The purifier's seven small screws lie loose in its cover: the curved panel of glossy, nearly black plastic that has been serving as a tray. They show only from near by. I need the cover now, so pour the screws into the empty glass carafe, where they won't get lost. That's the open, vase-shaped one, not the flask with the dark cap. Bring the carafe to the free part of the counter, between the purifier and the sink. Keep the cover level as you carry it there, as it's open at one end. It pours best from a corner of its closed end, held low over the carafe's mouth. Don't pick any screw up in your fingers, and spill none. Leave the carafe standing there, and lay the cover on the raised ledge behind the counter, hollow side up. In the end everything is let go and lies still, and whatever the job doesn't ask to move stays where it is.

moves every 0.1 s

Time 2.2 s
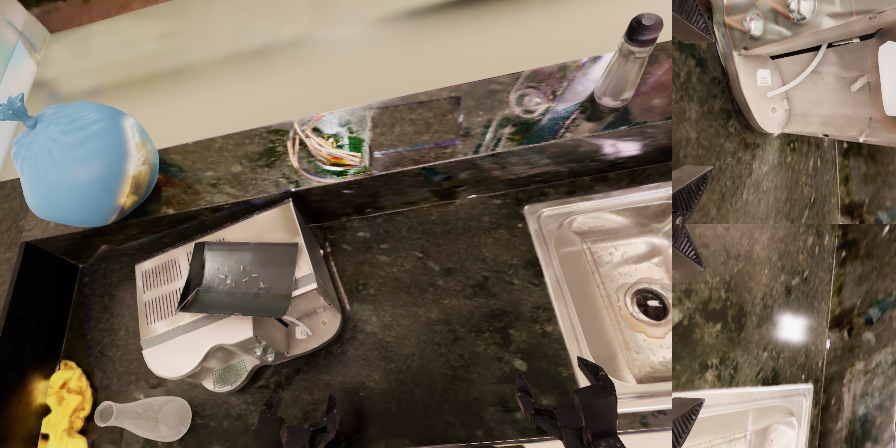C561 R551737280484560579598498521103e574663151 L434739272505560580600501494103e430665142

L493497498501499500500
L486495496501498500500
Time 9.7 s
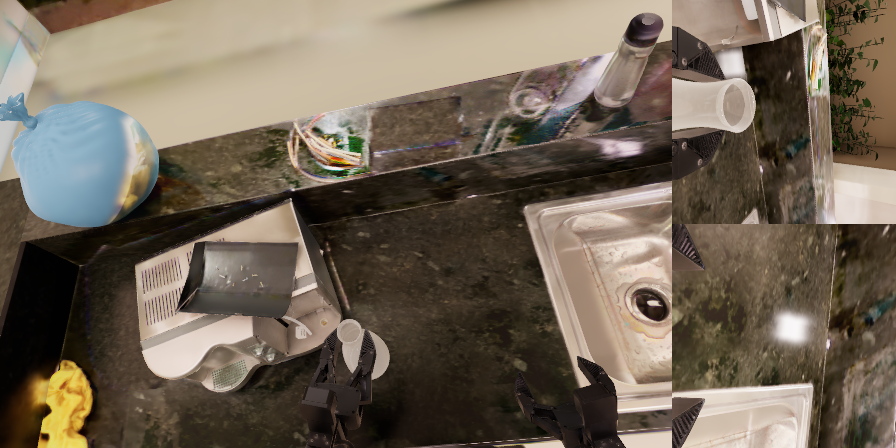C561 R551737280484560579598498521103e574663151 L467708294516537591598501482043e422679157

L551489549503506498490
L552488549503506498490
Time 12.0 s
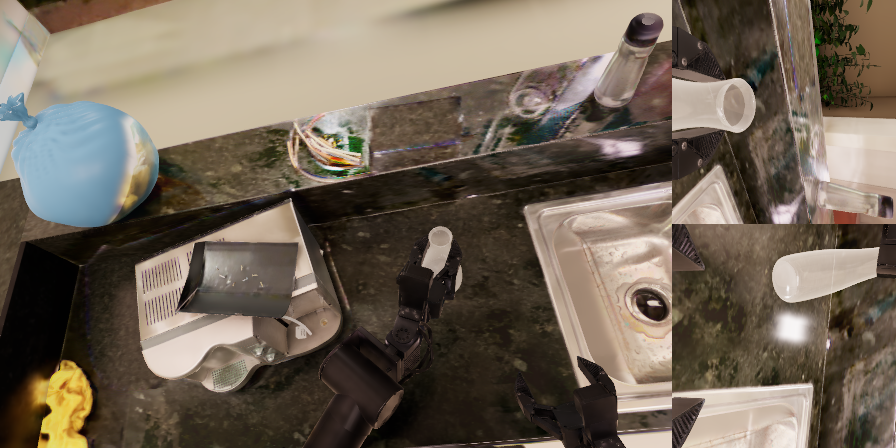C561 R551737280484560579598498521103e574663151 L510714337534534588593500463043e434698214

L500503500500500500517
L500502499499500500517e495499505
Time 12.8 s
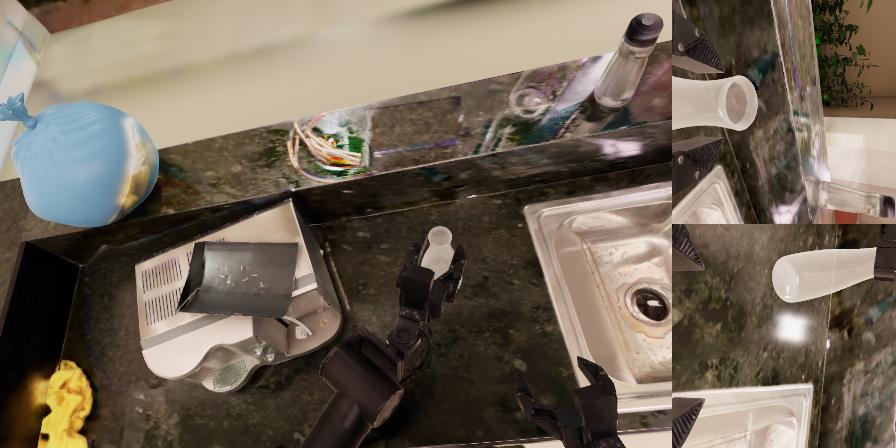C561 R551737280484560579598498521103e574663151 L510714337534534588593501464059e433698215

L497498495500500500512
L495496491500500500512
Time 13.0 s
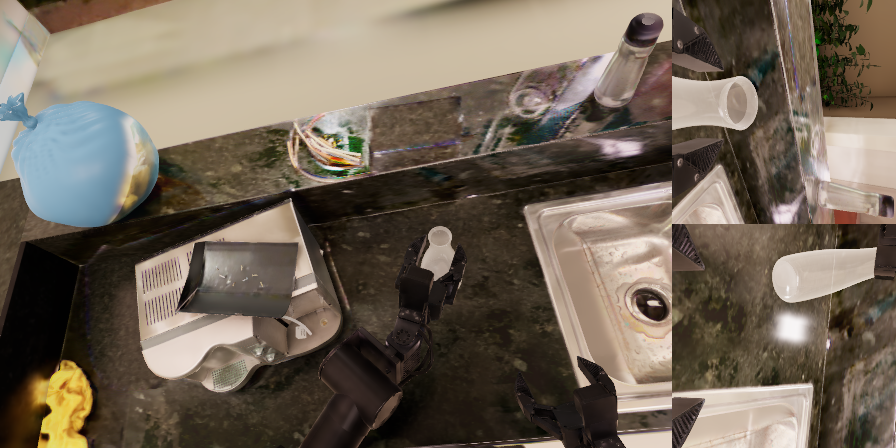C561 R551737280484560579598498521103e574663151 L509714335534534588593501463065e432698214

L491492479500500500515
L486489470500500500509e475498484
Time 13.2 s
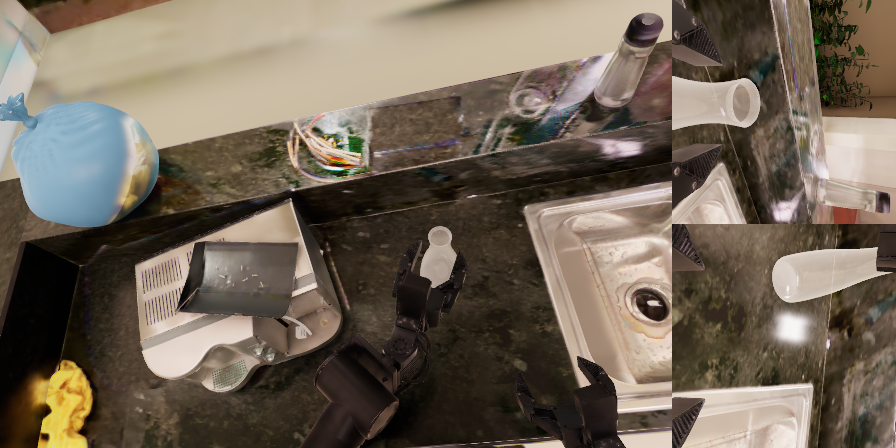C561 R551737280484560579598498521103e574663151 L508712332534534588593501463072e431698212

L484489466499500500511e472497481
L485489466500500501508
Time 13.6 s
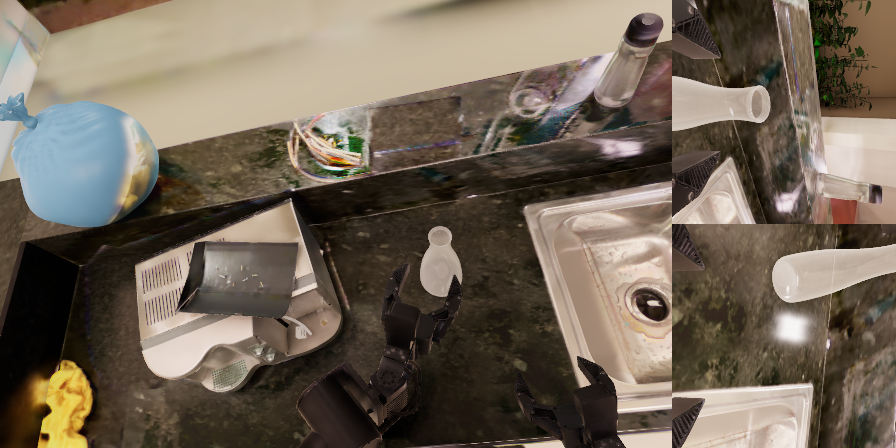C561 R551737280484560579598498521103e574663151 L503707319534534588593500464083e422697204

L496499492
L498500498
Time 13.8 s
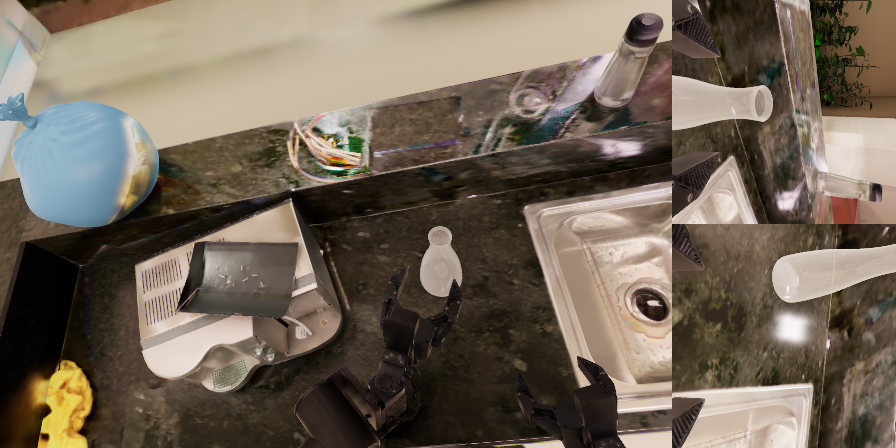C561 R551737280484560579598498521103e574663151 L503707318534534588593500463084e421696203

hold
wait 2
L493497498501501501500
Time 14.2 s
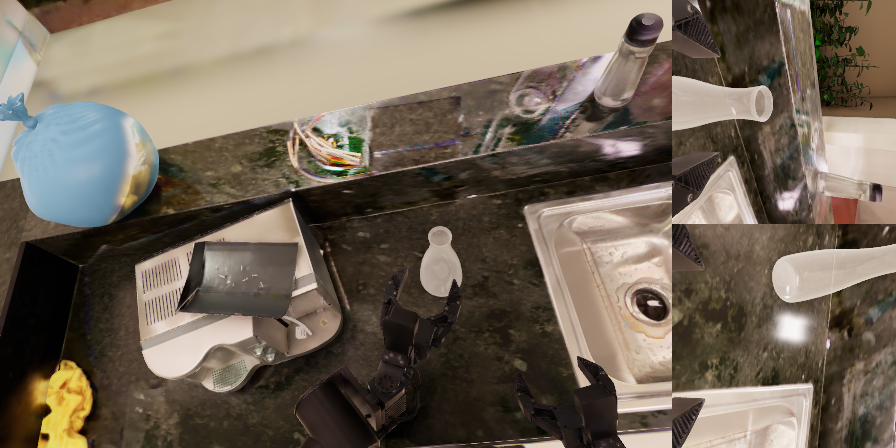C561 R551737280484560579598498521103e574663151 L502707318534534588593501463084e421696202

L488494496501502502500
L476489491503505506494
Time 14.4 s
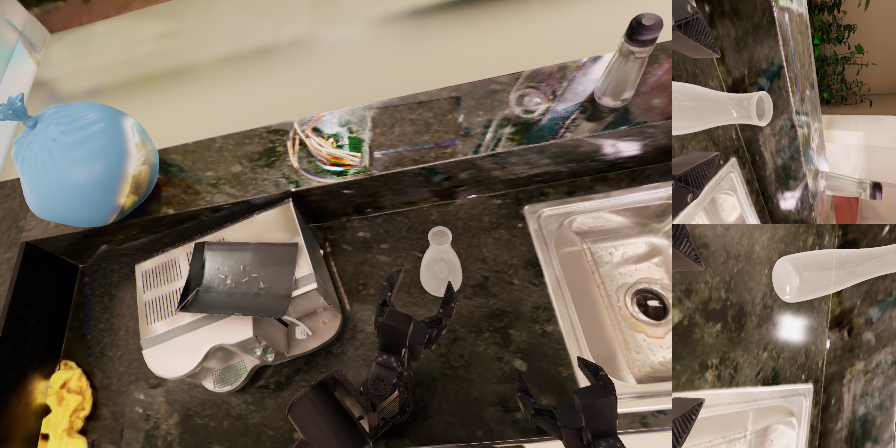C561 R551737280484560579598498521103e574663151 L501706317535534587593502462084e419696202

L466483486504507508494
L454478483505509511488
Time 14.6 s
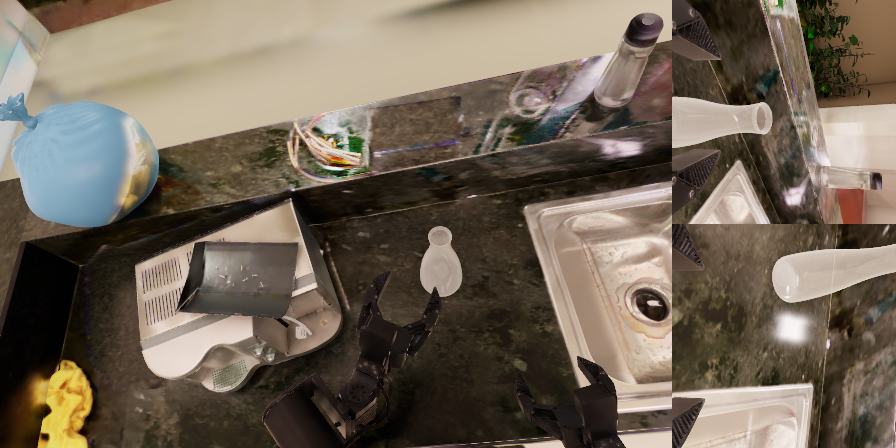C561 R551737280484560579598498521103e574663151 L492701313539534586589510456079e407690200

L449475480507510513491
L445475479507510514488
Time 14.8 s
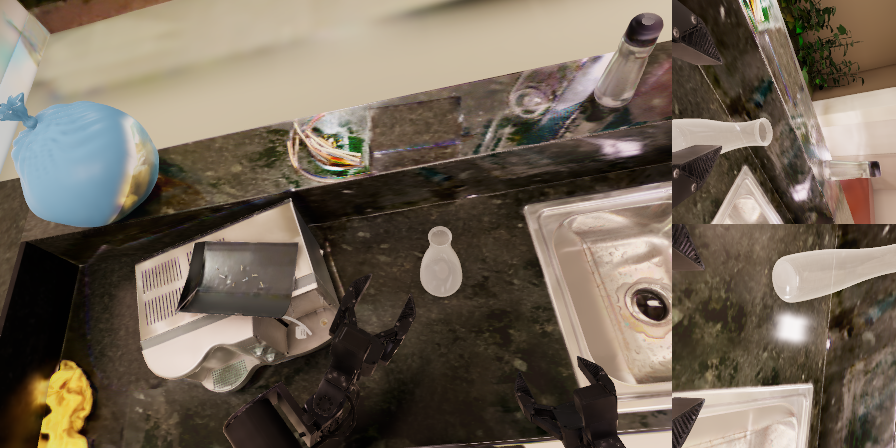C561 R551737280484560579598498521103e574663151 L482695309542533584584520450072e393681197

L446478477506511514492
L444479479506511515489
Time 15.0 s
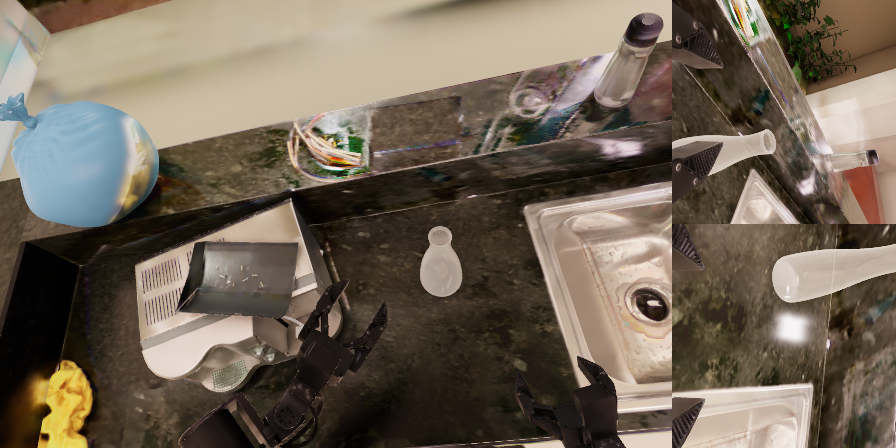C561 R551737280484560579598498521103e574663151 L471689305545533583578530445066e380667193

L444485478504512517492
L445491478502513519488e485440448
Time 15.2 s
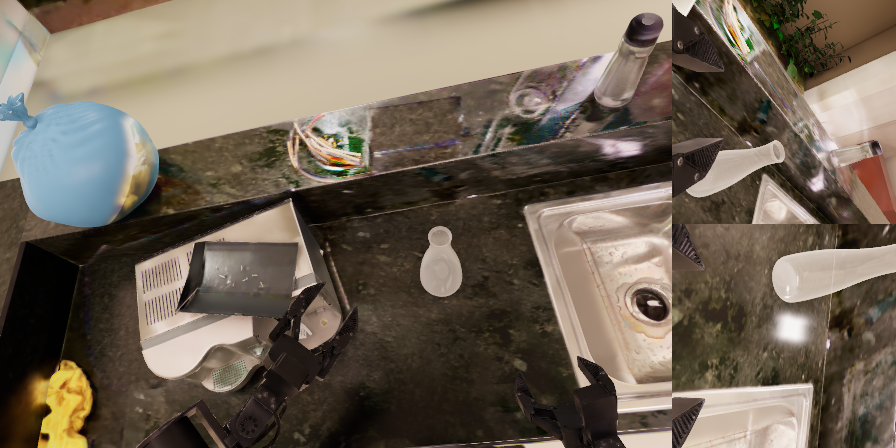C561 R551737280484560579598498521103e574663151 L462685302548534580570539441060e373652187

L441492476500515520491e509467429
L427492480500513523488e517477430
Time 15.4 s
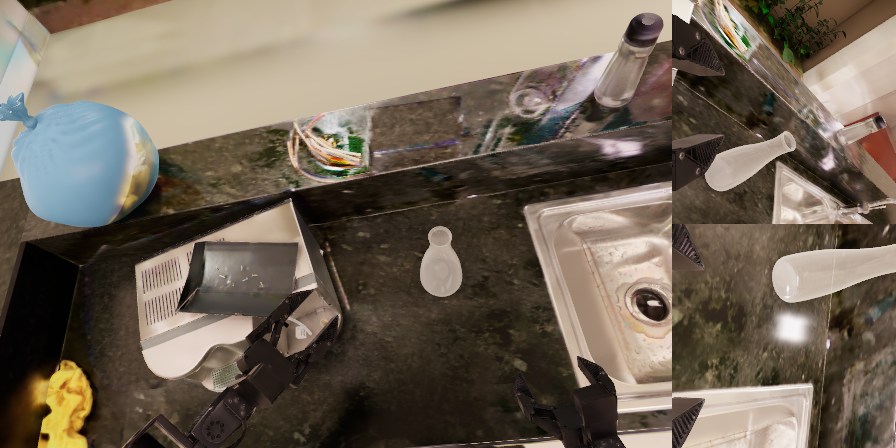C561 R551737280484560579598498521103e574663151 L453682297553540574556548433054e374646177

L419496485499512525491e516480447
L423501494498509524487
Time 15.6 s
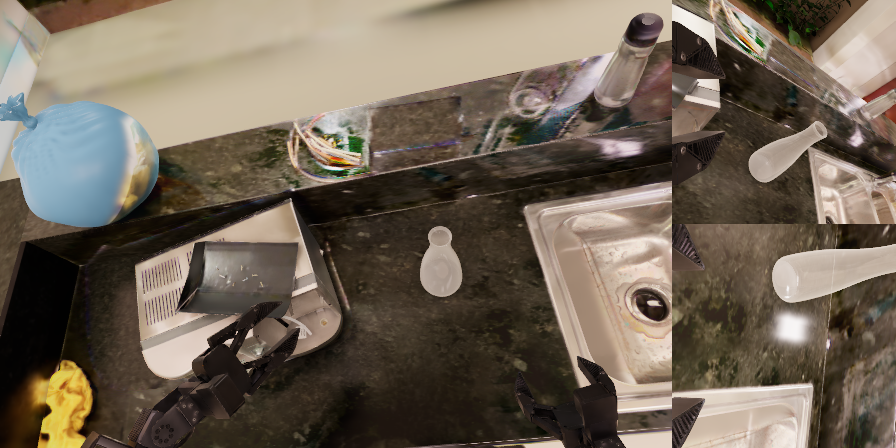C561 R551737280484560579598498521103e574663151 L441682294553549569544554428049e377643168

L431501500499510524491
L436502503498511524489
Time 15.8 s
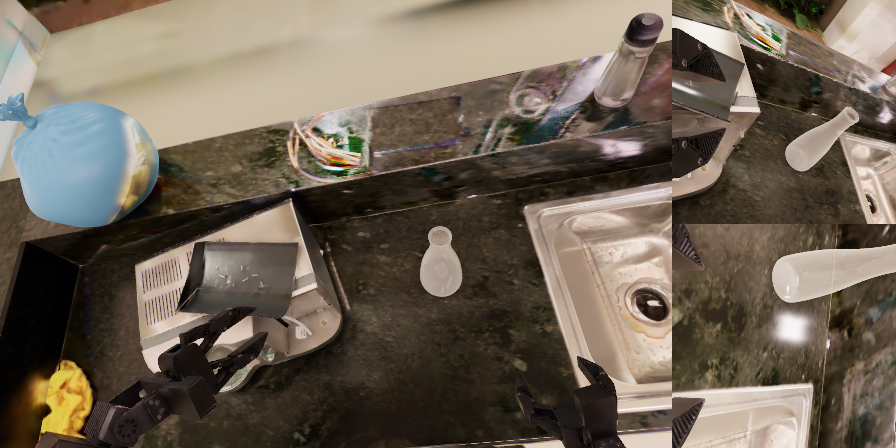C561 R551737280484560579598498521103e574663151 L424682293548562563523560423040e377640167

L438504505497511524493
L448503505498510521492
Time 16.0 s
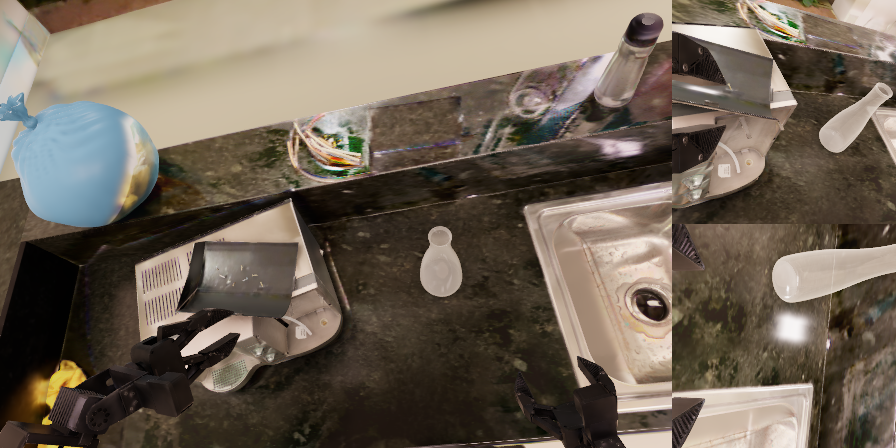C561 R551737280484560579598498521103e574663151 L412683293541571557506560420035e374638170

L455502505498508518495
L470501503499506512495
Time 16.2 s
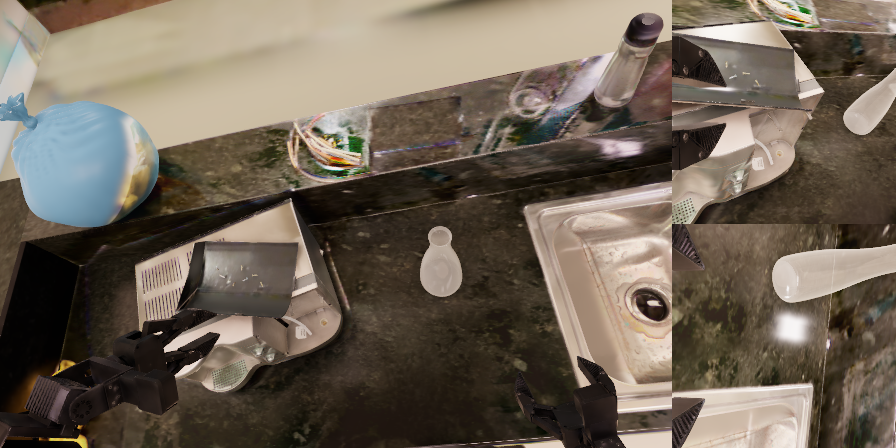C561 R551737280484560579598498521103e574663151 L404684293536576554495559419032e373636173

L482500502500503507500
L491501500499501503500
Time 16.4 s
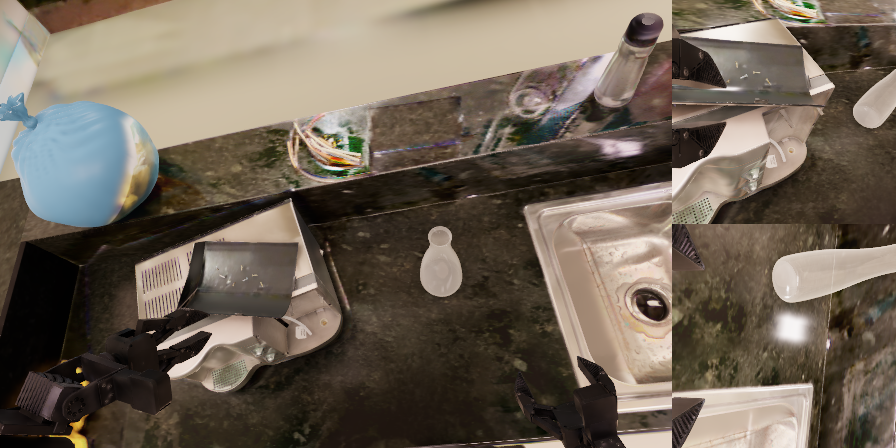C561 R551737280484560579598498521103e574663151 L401684293534578553491559419030e372636174

L497501500
hold
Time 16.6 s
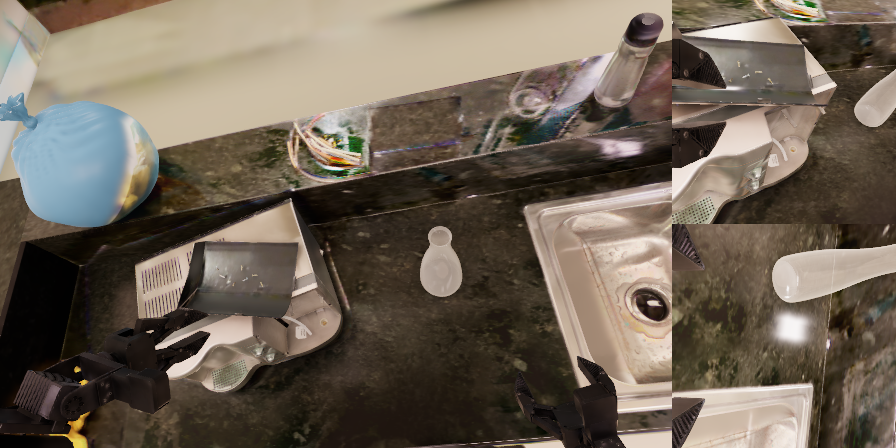C561 R551737280484560579598498521103e574663151 L400684293534578553491558419030e372636174

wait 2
L501506504
L503512508
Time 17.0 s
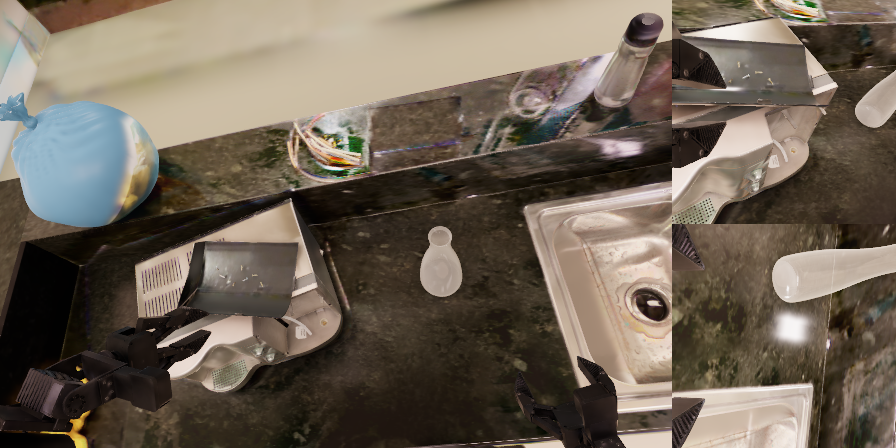C561 R551737280484560579598498521103e574663151 L400685294534578553491558419030e372635175

L504521514499500500495
L505528518499500500495
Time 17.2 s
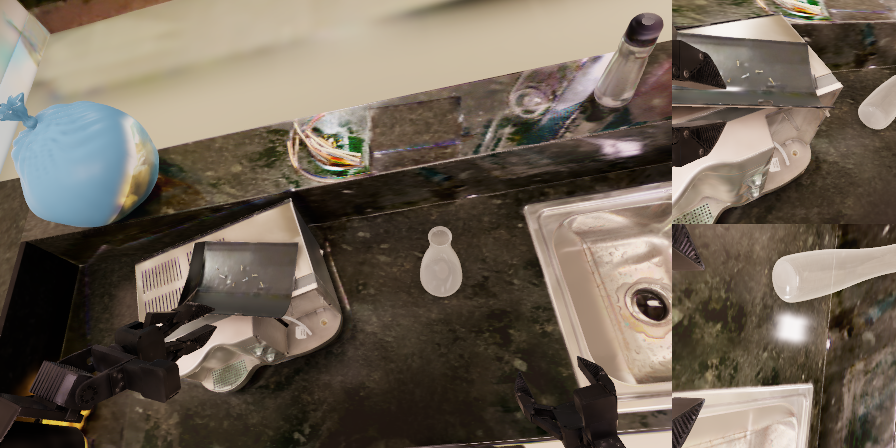C561 R551737280484560579598498521103e574663151 L401689298534578553491559419028e370635179

L504525515499500500491
L503519509499500500493
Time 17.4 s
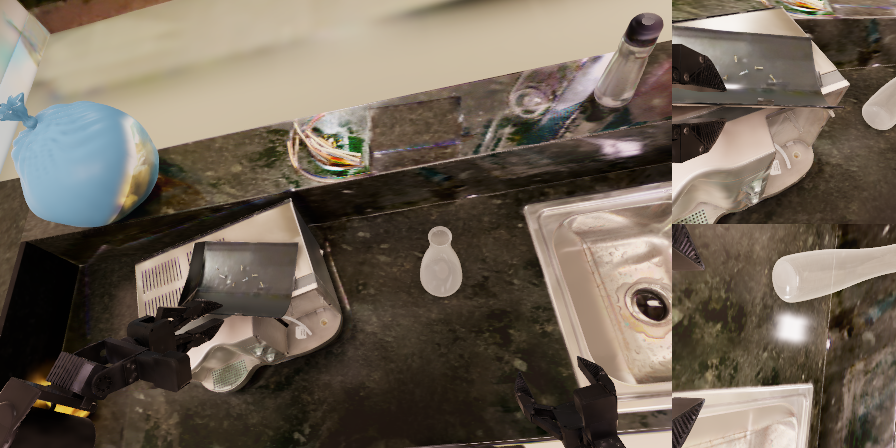C561 R551737280484560579598498521103e574663151 L402694301534578553492558419023e369634182

L501509504499500501475
L501504501499500500478
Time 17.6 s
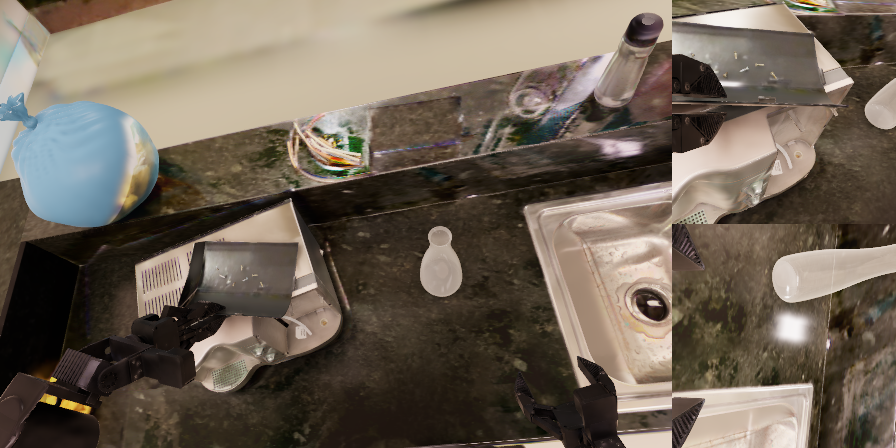C561 R551737280484560579598498521103e574663151 L402695302533578552491558419013e369634184

L501501500500500500488
hold
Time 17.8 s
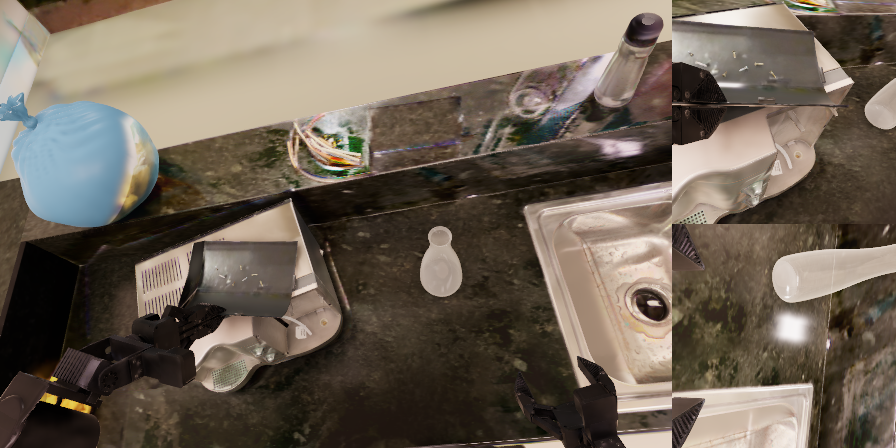C561 R551737280484560579598498521103e574663151 L402695302533578552491558419003e368633184

hold
hold
L500496500
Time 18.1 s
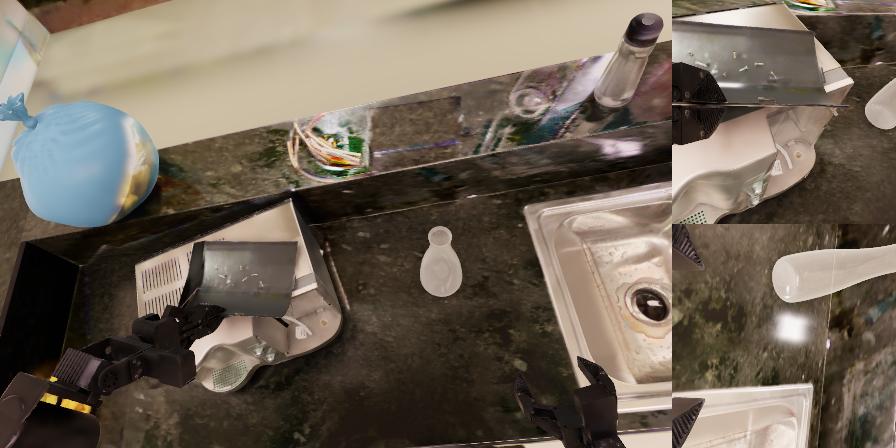C561 R551737280484560579598498521103e574663151 L402695302533579552491558419003e368633184

L500492500
L500484501
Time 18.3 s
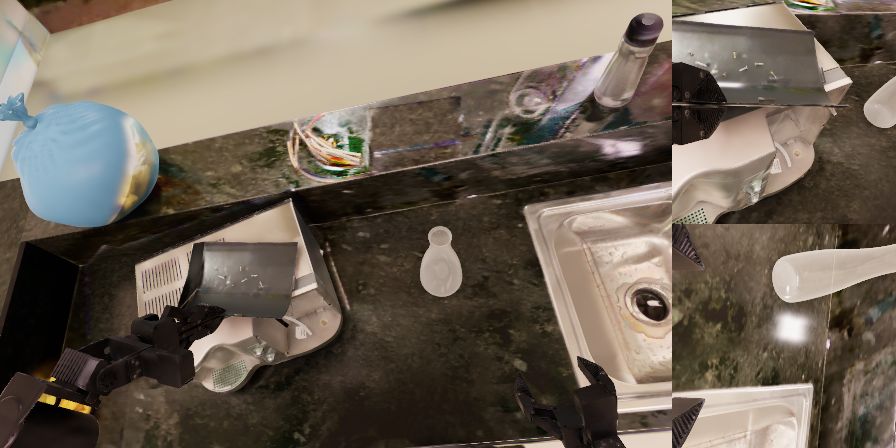C561 R551737280484560579598498521103e574663151 L402694301533579551491557418003e369634183

L500477502
L500479503
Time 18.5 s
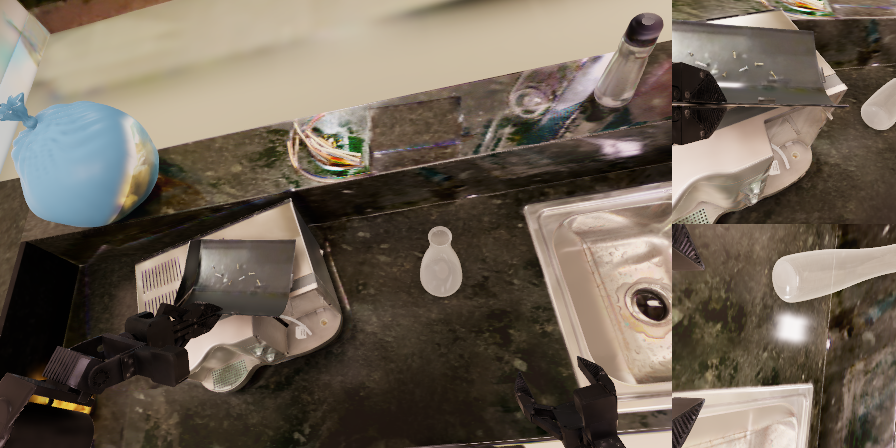C561 R551737280484560579598498521103e574663151 L402690301533579551491557418003e369634183

L500483503
L500490501
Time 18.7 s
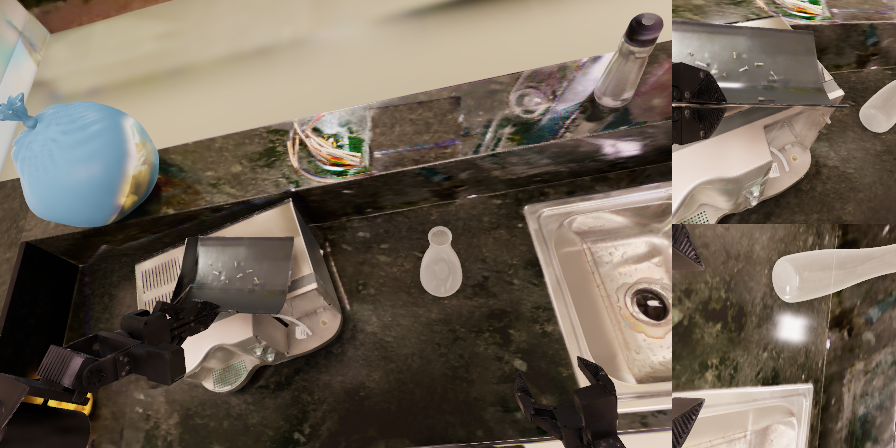C561 R551737280484560579598498521103e574663151 L402688301533579552491557418003e369634183

L499495501
L499497501
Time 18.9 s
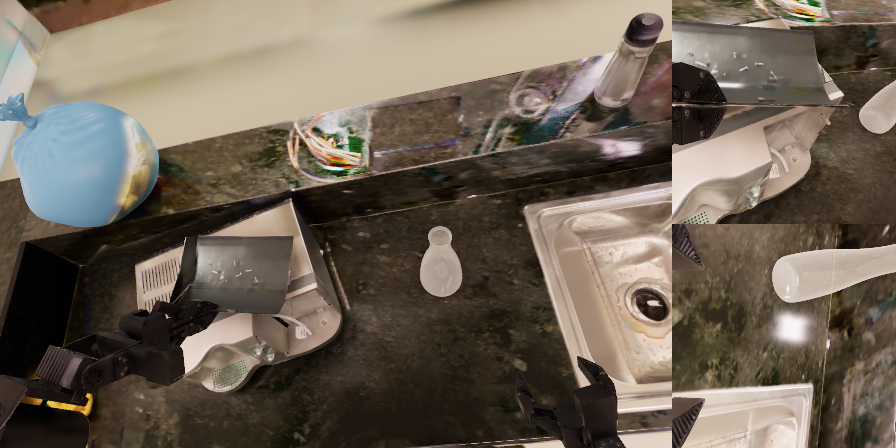C561 R551737280484560579598498521103e574663151 L402687301533579552492557419003e369634183

L500497502
L500497502
L500497501
L500498501
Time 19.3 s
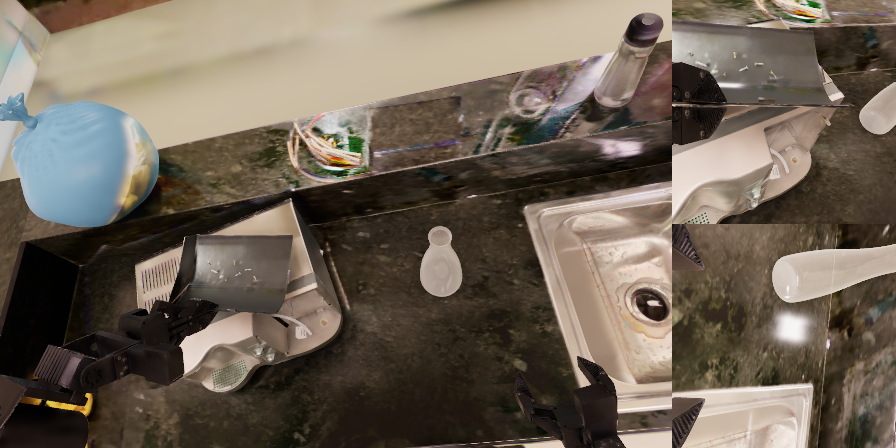C561 R551737280484560579598498521103e574663151 L402687301533579552491558419003e369634183

hold
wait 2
L506500501
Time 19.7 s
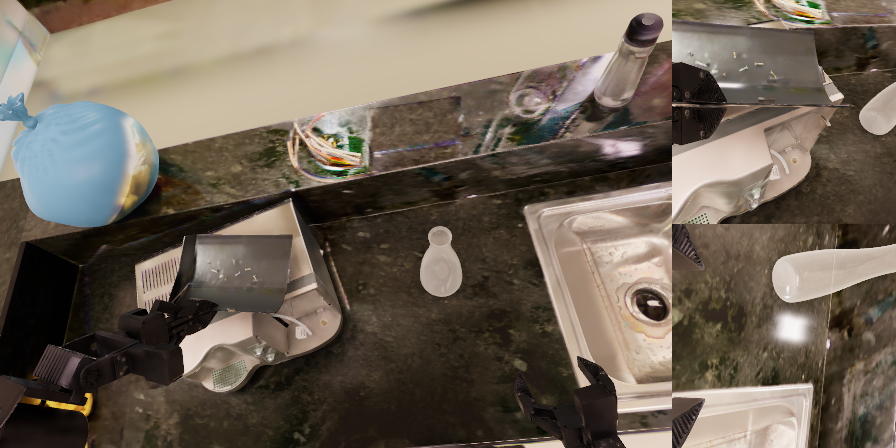C561 R551737280484560579598498521103e574663151 L402687302533579552491558419003e369634183

L512500501500501500498
L528500502500503500498
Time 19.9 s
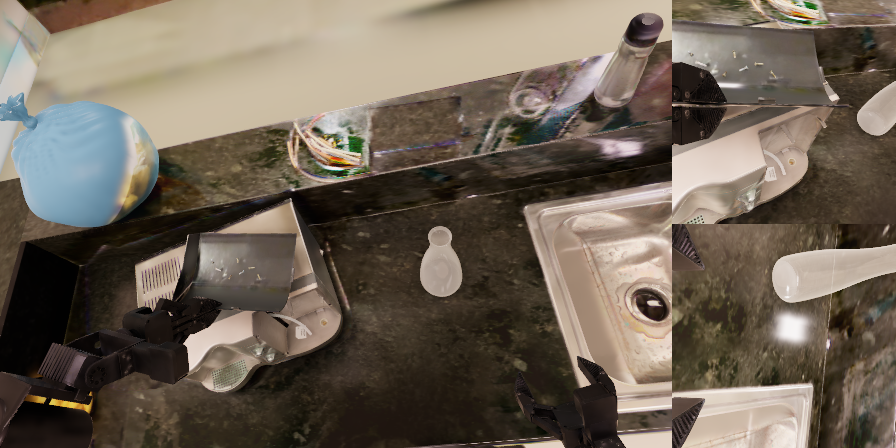C561 R551737280484560579598498521103e574663151 L405687302533579552491558419003e368633184

L539500503500504500498
L552500502500505500498
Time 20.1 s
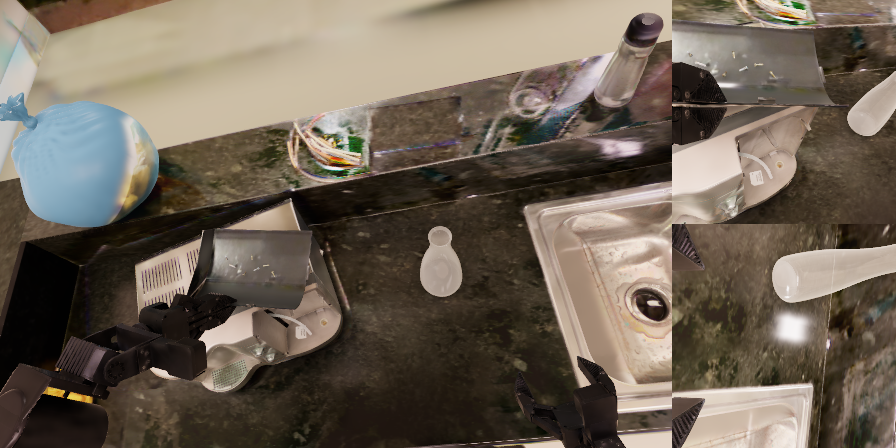C561 R551737280484560579598498521103e574663151 L413686304534578552490558419003e367632188

L557500503499505500498
L562500502499507500498
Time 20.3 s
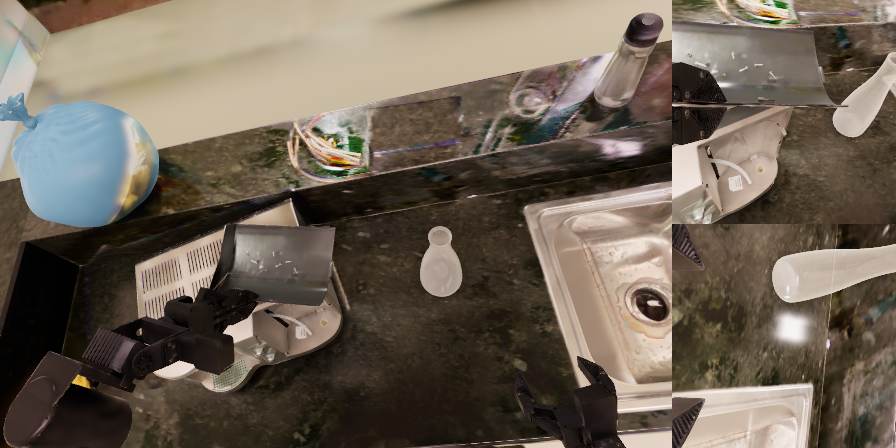C561 R551737280484560579598498521103e574663151 L425686305536579550488557419003e366630194

L561500502500506501498
L561501499500506501498
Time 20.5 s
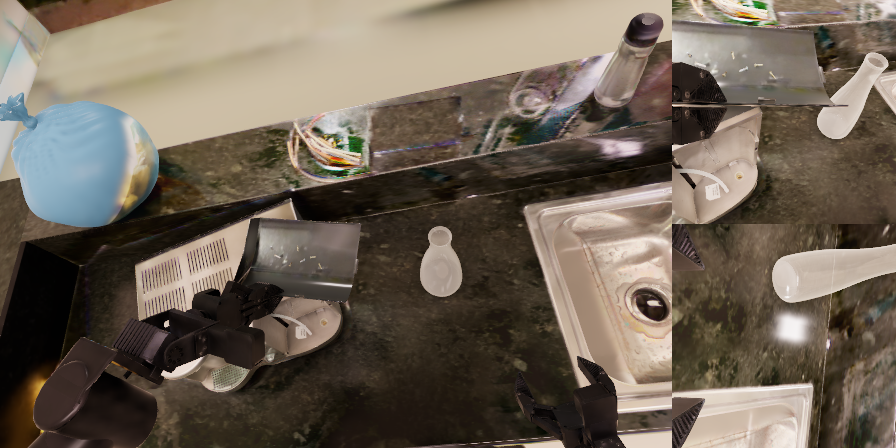C561 R551737280484560579598498521103e574663151 L437686306537579549485557419003e365627203

L561500497499507501498
L560501495499507501498
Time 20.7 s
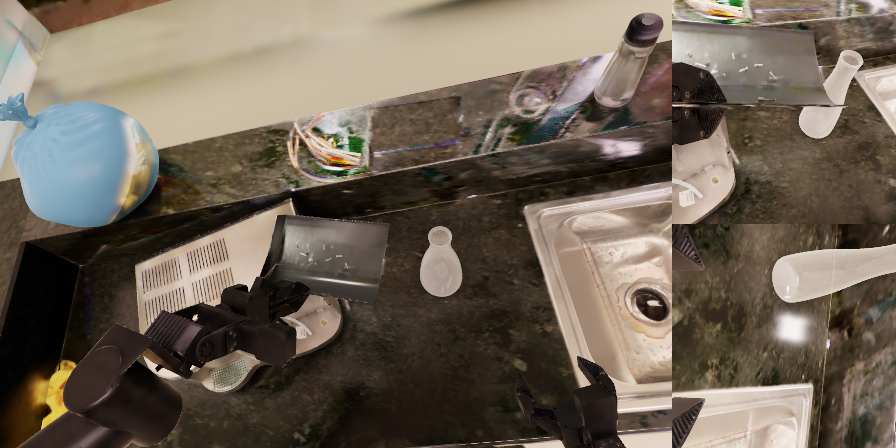C561 R551737280484560579598498521103e574663151 L449686306539579547482557419002e366624214

L560501493500507501498
L560501489500507501498
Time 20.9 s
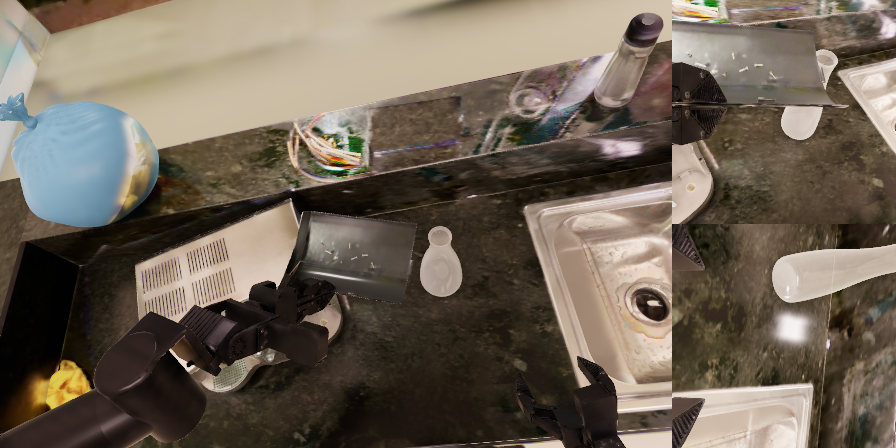C561 R551737280484560579598498521103e574663151 L460686306540579546480557420002e369619225

L560502486500507501498
L559503482500507501498
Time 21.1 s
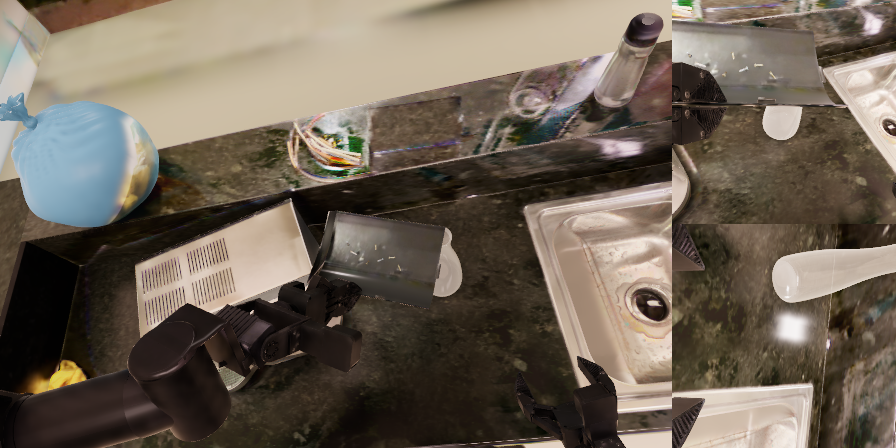C561 R551737280484560579598498521103e574663151 L469686304541579545478556421002e372616234

L559504478500507501498
L559504477500507500498e543490553
